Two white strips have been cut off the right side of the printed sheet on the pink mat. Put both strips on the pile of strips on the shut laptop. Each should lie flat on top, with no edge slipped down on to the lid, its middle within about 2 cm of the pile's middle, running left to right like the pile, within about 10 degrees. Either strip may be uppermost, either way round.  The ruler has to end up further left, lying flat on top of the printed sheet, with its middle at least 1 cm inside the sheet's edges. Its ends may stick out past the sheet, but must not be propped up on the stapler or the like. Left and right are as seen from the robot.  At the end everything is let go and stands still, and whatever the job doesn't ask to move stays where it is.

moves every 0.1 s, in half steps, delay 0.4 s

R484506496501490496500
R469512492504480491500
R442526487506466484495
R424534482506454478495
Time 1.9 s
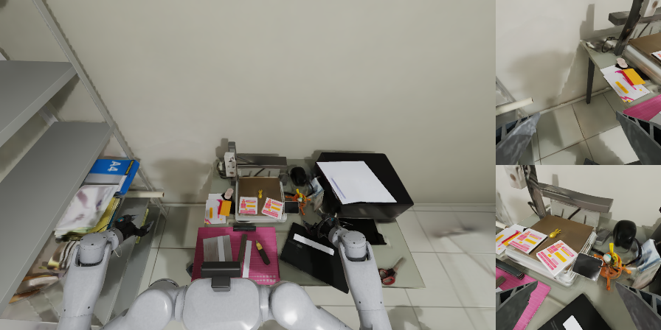C552 R584737359465558574591500542082e601701234 L389740356528561574593500464083e381712232

R404542475505442472491
R393546474506436469493
R386548471508432469491
R386548471508432469494
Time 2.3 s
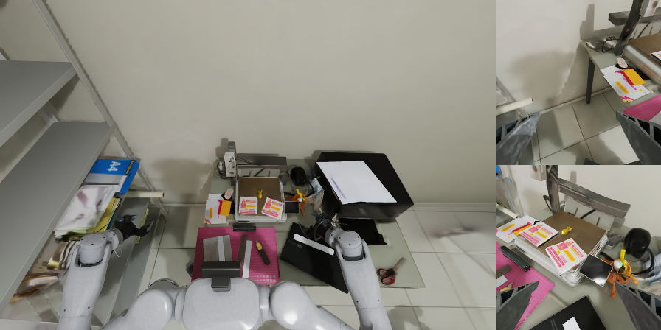C552 R576740357458559569581490558079e602700236 L389740356528561574593500464083e381712232

R386548471508432469491
R386546469508432469493
R386546469508430469490
R384546470507430467493
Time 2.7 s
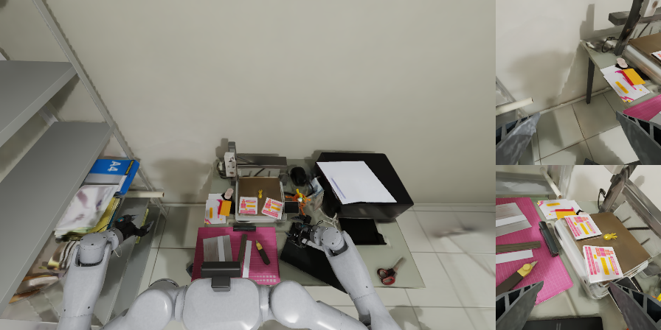C552 R556749352445567551542470585069e606696245 L389740356528561574593500464083e381712232

R383546468507430467490
R383546466508430469493
R383546468508430469491
R383546466507428467494
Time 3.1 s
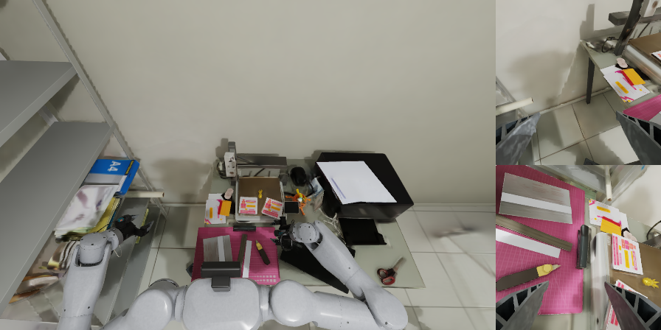C552 R535758347444578529490459591057e609694264 L389740356528561574593500464083e381712232

R385546467507428467495
R386546469509428466500
R388550471510430468500
R391556472510430468500
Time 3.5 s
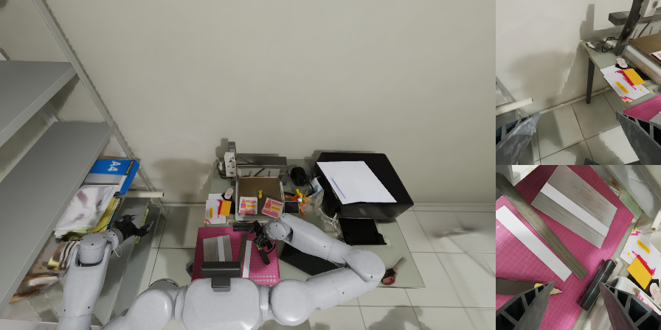C552 R515767342453588512446461575047e606693290 L389740356528561574593500464083e381712232

R406562476508434469500
R419566479508440471500
R442560485506454478500
R459552486503464482500
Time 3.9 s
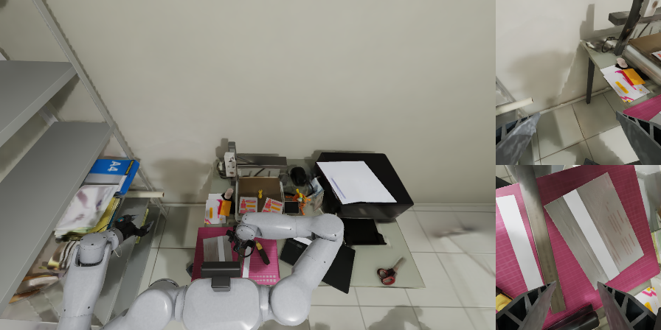C552 R492778337477597499407478531043e580693325 L389740356528561574593500464083e381712232

R478536494503476489500
R486522495502486493500
R495510497501494496500
R499504498
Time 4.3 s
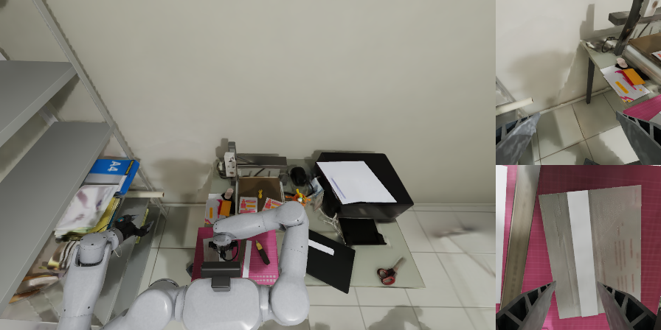C552 R478790334495600499400495493043e553694338 L389740356528561574593500464083e381712232

hold
hold
hold
R500514500
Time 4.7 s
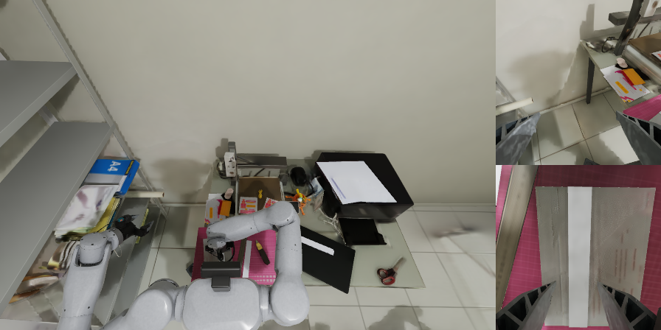C552 R476794333500600500401500484043e545696339 L389740356528561574593500464083e381712232

R498526499
R497532497
R496534495
R499534496
R499532496
R499522498
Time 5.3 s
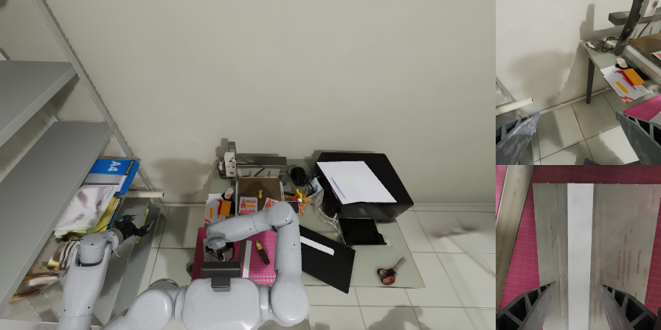C552 R476797333500600500401500484043e544698339 L389740356528561574593500464083e381712232

R499514498
R498510501
R498508501
R498506501
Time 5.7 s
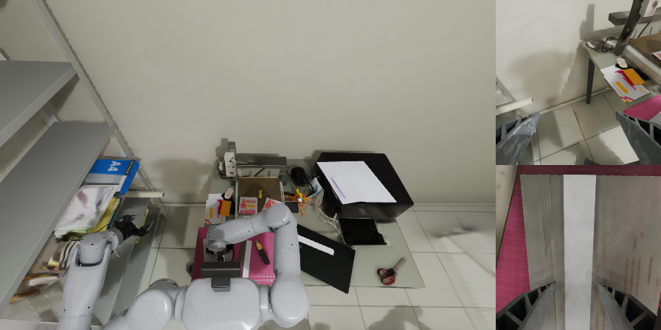C552 R475803333500600500401500484043e543701339 L389740356528561574593500464083e381712232

R500506500
R500504500501500502482
R500504500501500502482
R502504499500500500488
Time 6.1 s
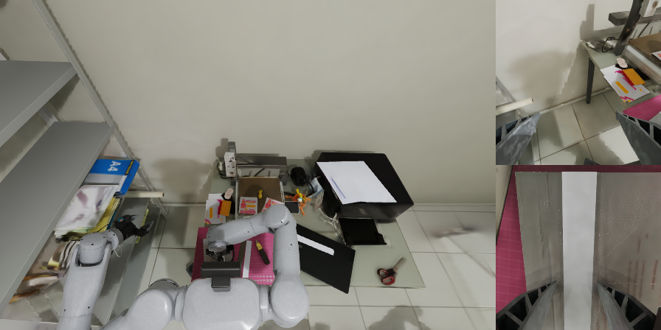C552 R475804333500600500401500484043e542702338 L389740356528561574593500464083e381712232

R502504499499500498489
R502504499500500500489
R502504499500500500489
R504492499
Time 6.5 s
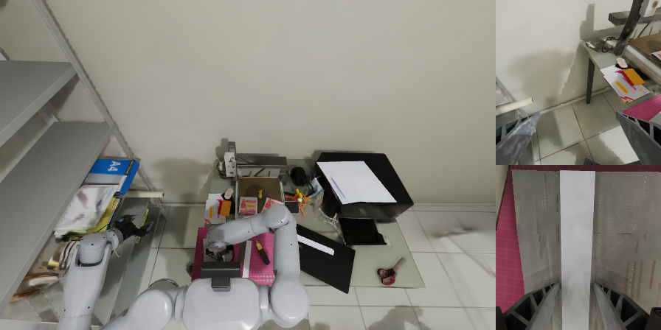C552 R475805333499600500401499483036e542702338 L389740356528561574593500464083e381712232

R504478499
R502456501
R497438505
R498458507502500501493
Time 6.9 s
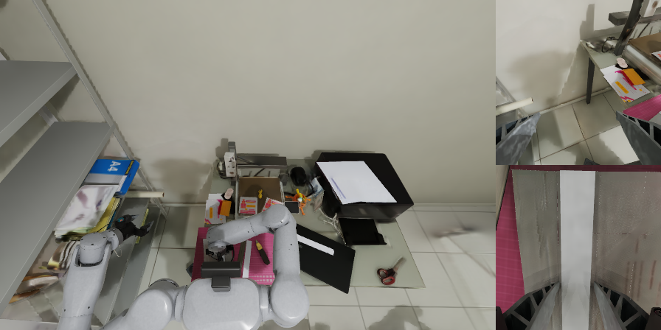C552 R475804333500600500401500483036e542702339 L389740356528561574593500464083e381712232

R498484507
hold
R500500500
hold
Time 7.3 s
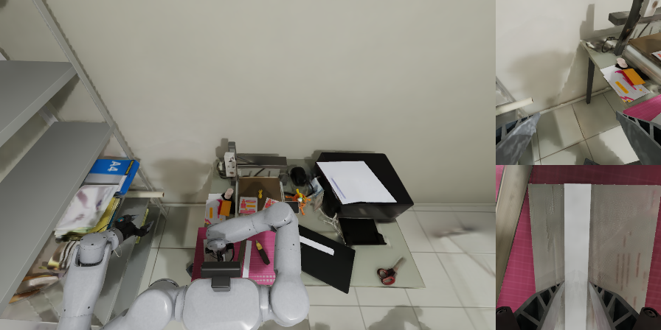C552 R475797332500600499401500483025e544698339 L389740356528561574593500464083e381712232

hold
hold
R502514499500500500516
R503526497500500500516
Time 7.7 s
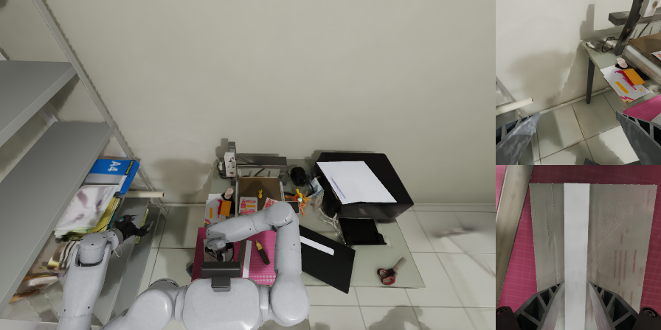C552 R475796333500600500401500483025e544697339 L389740356528561574593500464083e381712232

R505528495498500499509
R503524495
R499520498
R499516498
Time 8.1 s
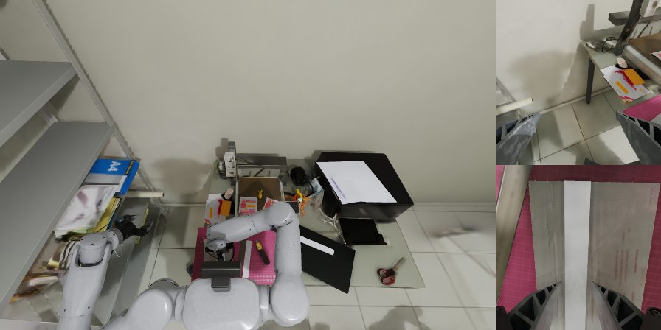C552 R475797333500600501401500483035e544697339 L389740356528561574593500464083e381712232

R499514498
R499510498
R499508498
R498510499
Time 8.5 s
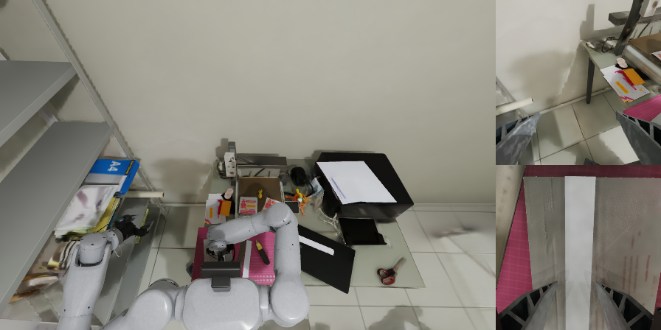C552 R476801332500600500401500483040e543700339 L389740356528561574593500464083e381712232

R498508499
R499506498
R499506498
R499506498
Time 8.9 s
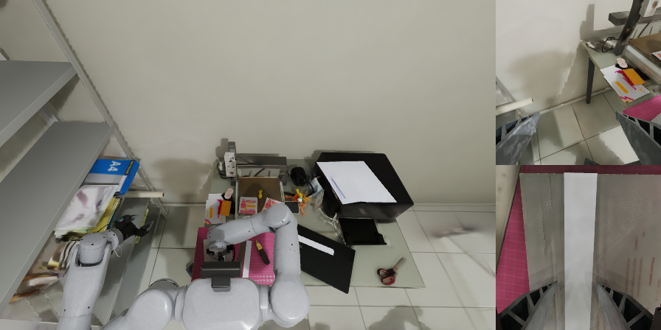C552 R476803332500600500401500483040e543701339 L389740356528561574593500464083e381712232

R499504498
R499504498500500500484
R499504498500500500484
R501504498500500500489
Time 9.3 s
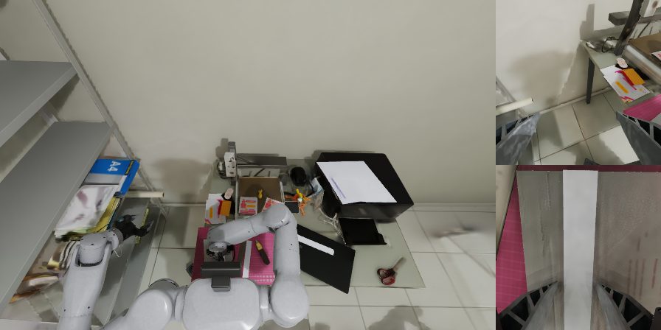C552 R476804332500600500401500483040e542701339 L389740356528561574593500464083e381712232

R501504498
hold
hold
hold
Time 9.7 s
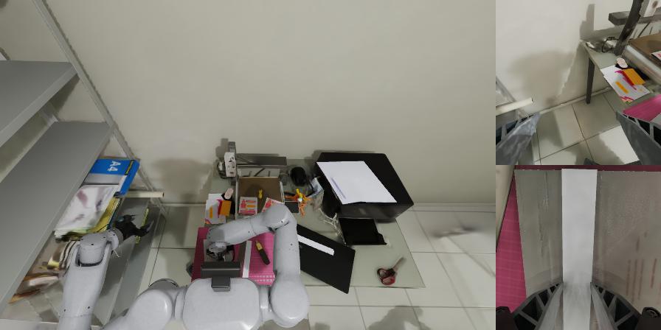C552 R476804332500600500401500483027e542702339 L389740356528561574593500464083e381712232

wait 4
R501492498
R501482498
R500456500
R497436505
R498454507
R498482507
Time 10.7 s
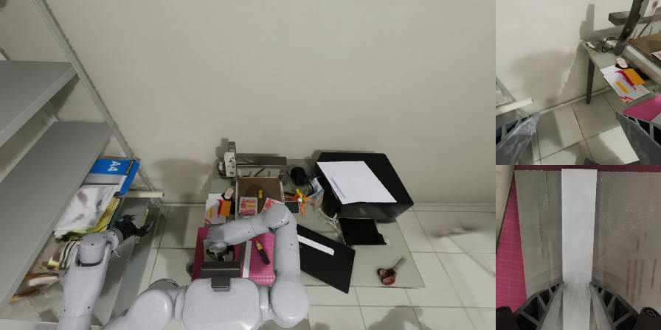C552 R476804332500600500401500483026e543701339 L389740356528561574593500464083e381712232

R499496502
hold
hold
hold
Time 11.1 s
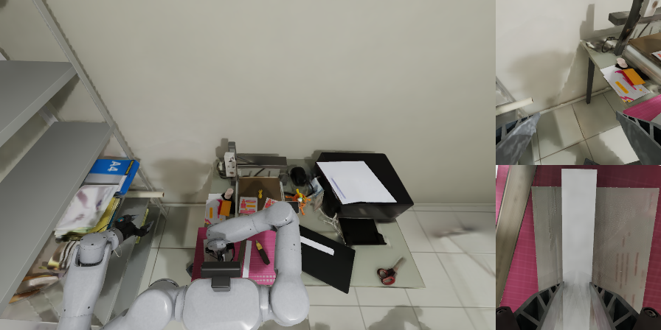C552 R476796332500600500401500483026e545697339 L389740356528561574593500464083e381712232

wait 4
R519496503500508500500
R537492504500516500500
R569486508500528500500
R592484510500536500500
R616482515500546500500
R629482516500552500500
R635488516500554500500
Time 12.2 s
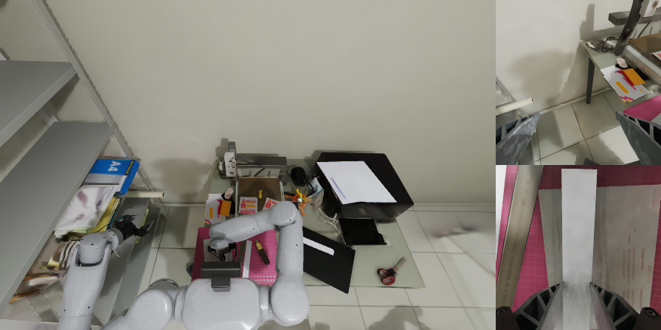C552 R479795332500600500401500488026e548696339 L389740356528561574593500464083e381712232

R635492516500554500500
R637496516500556500500
R635498516500556500500
R635500515500556500500
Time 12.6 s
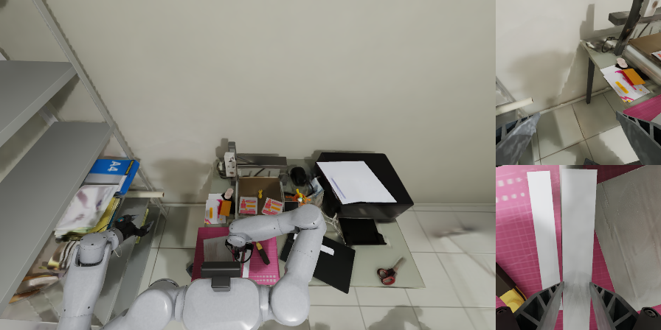C552 R503791335500600500403500523026e571691331 L389740356528561574593500464083e381712232

R635500515501556502500
R637502514501556502500
R637502514500556500500
R637502514500556500500
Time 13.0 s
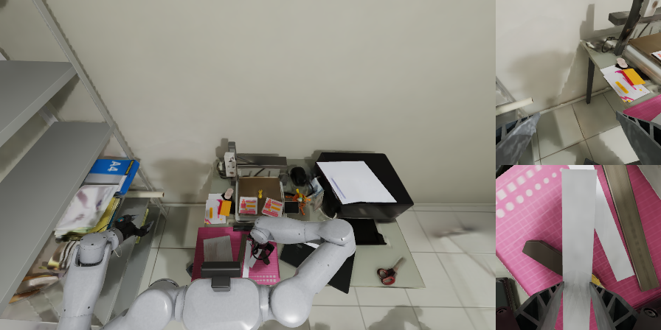C552 R530790338501600500418501557026e593690314 L389740356528561574593500464083e381712232

R637502514502556499500
R636502512502556499500
R636502510500554500500
R626500513500550500500
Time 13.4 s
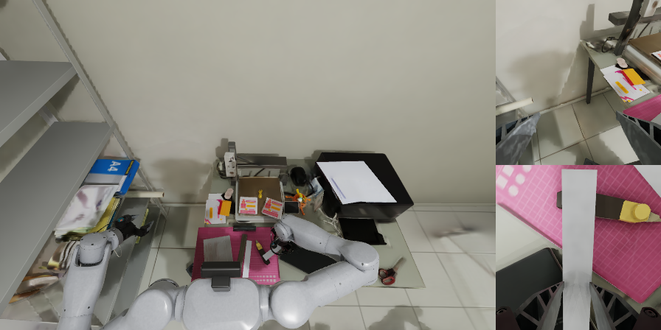C552 R557790341500600499445500584026e605691294 L389740356528561574593500464083e381712232

R615500512500546500500
R589500508500536500500
R572502507502528499500
R547502504502518499500
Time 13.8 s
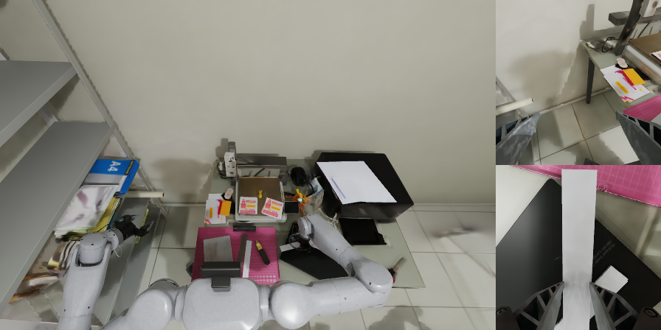C552 R583791344500600500480500598026e609693280 L389740356528561574593500464083e381712232

R530502502499512498500
R513500501
R504500501
hold
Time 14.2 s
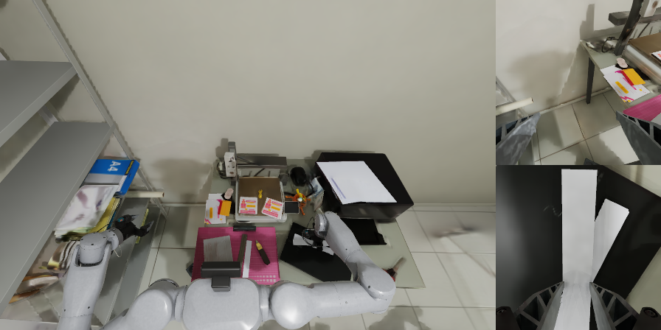C552 R600791346500600500503500600026e610694277 L389740356528561574593500464083e381712232

hold
hold
hold
R502508499500512500500
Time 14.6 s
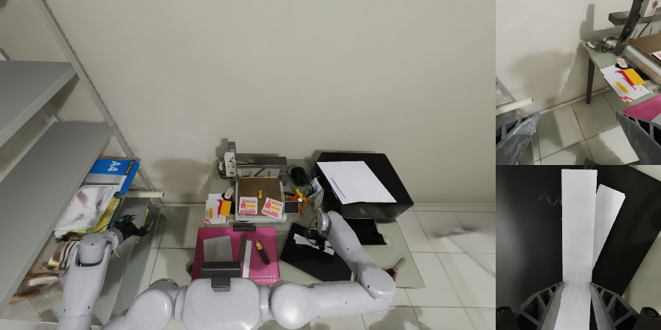C552 R602791346500600500507500600026e610694277 L389740356528561574593500464083e381712232

R502516501500522500500
R504524501500530500500
R504530501500536500500
R504528499498532501500
R504522499498526499500
R504518499499514498500
R501518498
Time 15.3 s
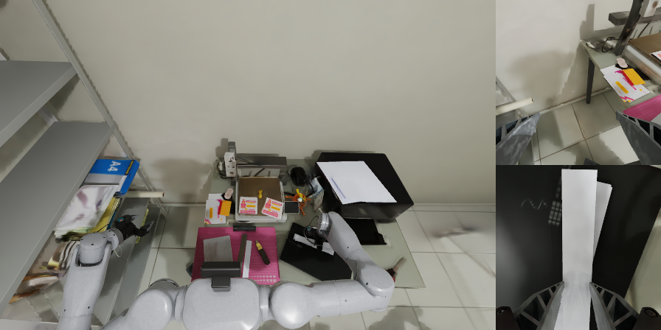C552 R603794347500600501526499597026e609694278 L389740356528561574593500464083e381712232

R501512496498500501516
R499506498498498501516
R499502498500500500509
hold
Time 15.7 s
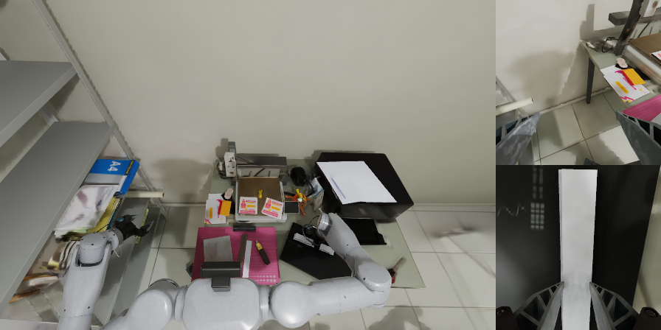C552 R603798347500600501540500592026e609694281 L389740356528561574593500464083e381712232

hold
hold
hold
R499490498
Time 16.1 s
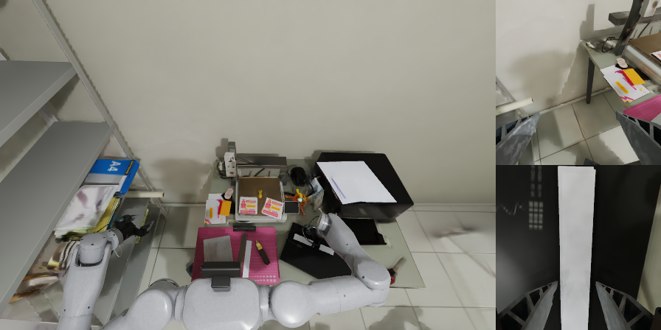C552 R603799347500600500540500592040e609694281 L389740356528561574593500464083e381712232

R500478500
R482460501500498500500
R462452496502496499500
R416466488502468501500
R380484479502444501500
R362494474501434502500
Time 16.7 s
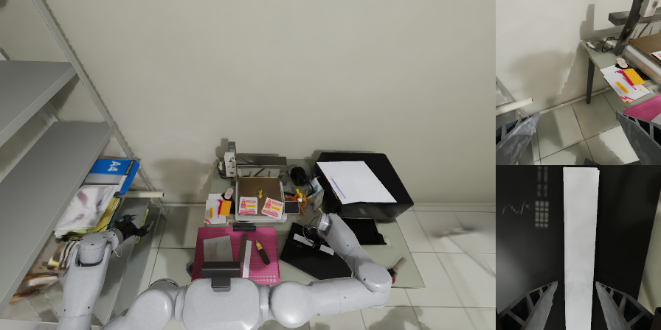C552 R603796346500600499540501592040e609694280 L389740356528561574593500464083e381712232

R363498471501432502500
R365502469498432501500
R364504467498432501500
R363504469500432500500
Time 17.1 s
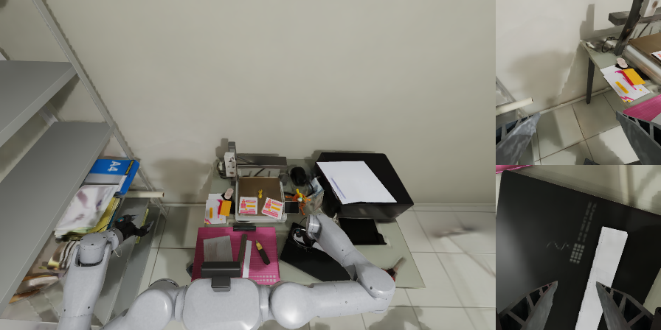C552 R588791344501600500520500598040e610694277 L389740356528561574593500464083e381712232

R364504467498432501500
R362504468498430501500
R363504469500430500500
R362502468500430500500
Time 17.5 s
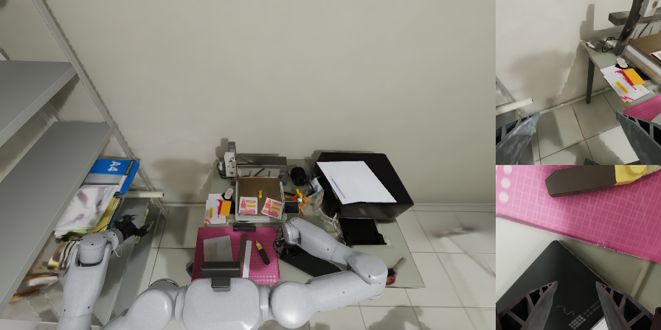C552 R558791337500600500467500595040e607692289 L389740356528561574593500464083e381712232

R362502468500428500500
R373504469500434500500
R384506472500440500500
R409510479500454500500
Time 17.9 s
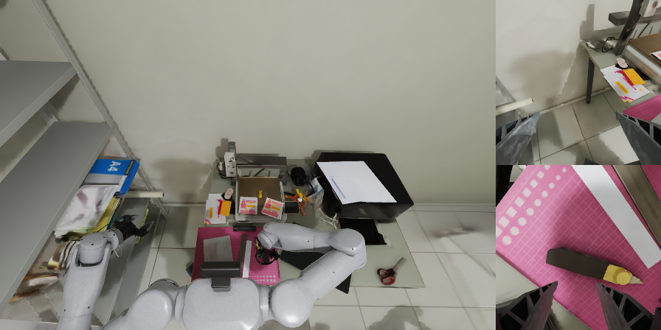C552 R531792331500600500428500569040e596691310 L389740356528561574593500464083e381712232

R429512484500464500500
R458514491500476500500
R478514496500486500500
R491510498500494500500
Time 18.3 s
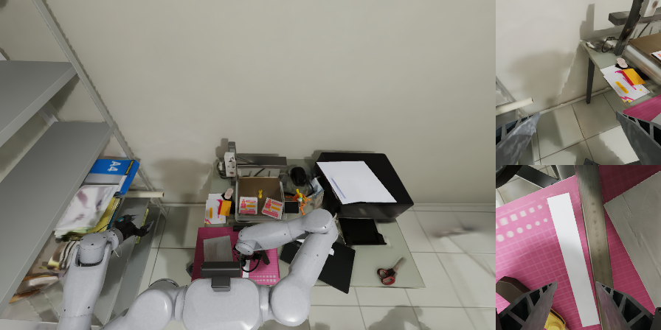C552 R507793326500600500405500532040e577692328 L389740356528561574593500464083e381712232

R496504499
hold
hold
hold
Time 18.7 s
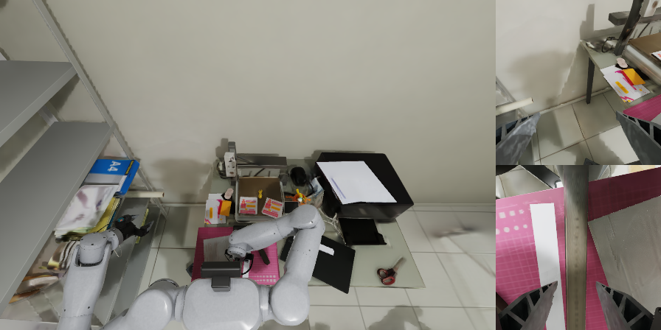C552 R500795324500600500402500518040e567693333 L389740356528561574593500464083e381712232

R502520499
R503540497
R505542495
R503536495
R501526498
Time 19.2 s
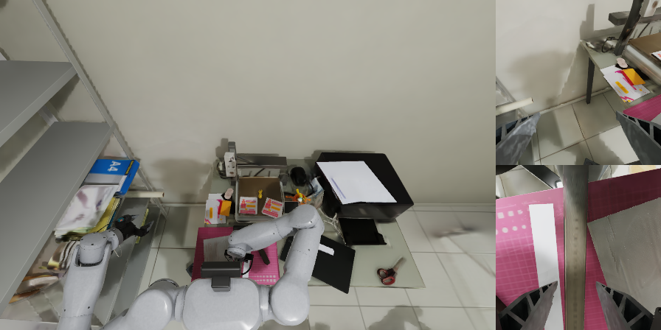C552 R499796324499600500402499517040e567694333 L389740356528561574593500464083e381712232

R501518498
R500510500
R501504502
R501502502502500499481
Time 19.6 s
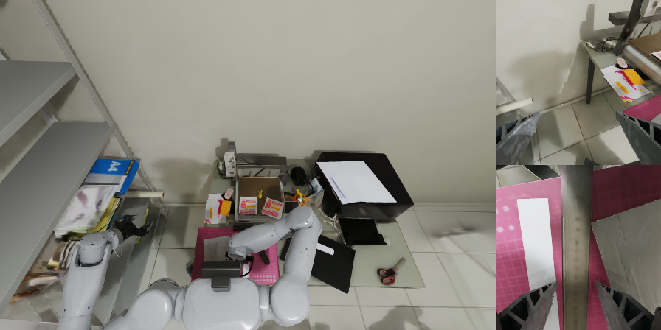C552 R500803323499600500402499517040e565698334 L389740356528561574593500464083e381712232

R501502502502500499481
R500502500499500498488
R500502500499500498492
R500502500500500500492
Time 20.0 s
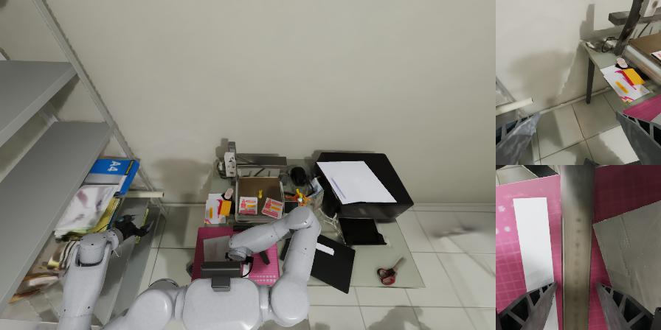C552 R500805323500600500402500517037e565699334 L389740356528561574593500464083e381712232

R502502499500500500492
R502490499
R502478499
R477468500
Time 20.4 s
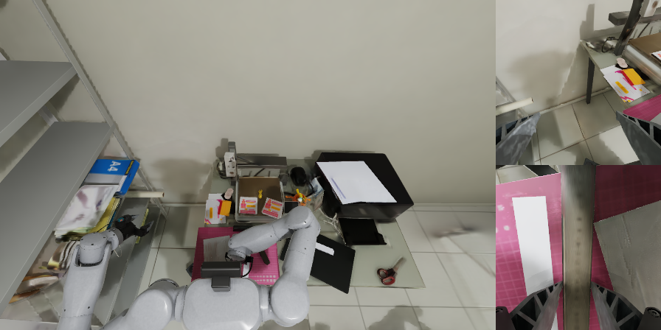C552 R500805323500600500401500517030e564699334 L389740356528561574593500464083e381712232

R453466503
R440474502
R442484501
R465492501
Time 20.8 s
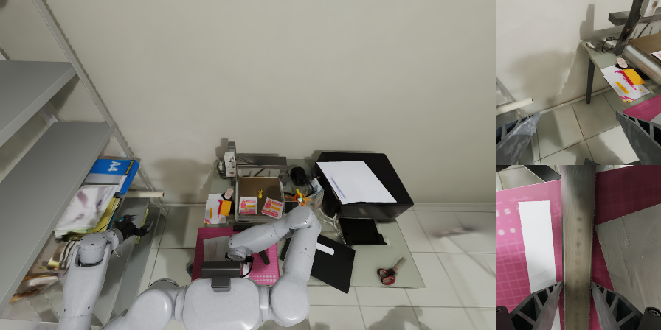C552 R500803323500600499401501517030e565698334 L389740356528561574593500464083e381712232

R487498499
hold
hold
hold
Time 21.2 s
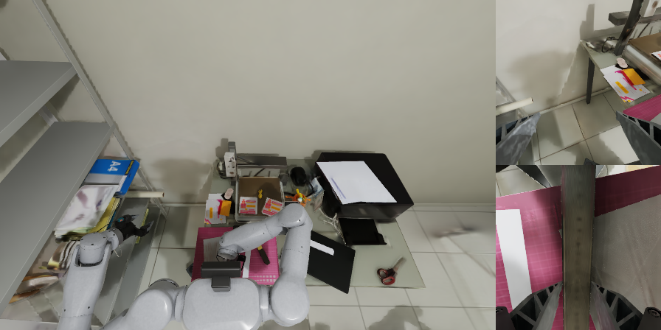C552 R490798323500600500402500517030e557698337 L389740356528561574593500464083e381712232

hold
R485498500
R471498500
R454502498
R447506496
R460518497
R476528496
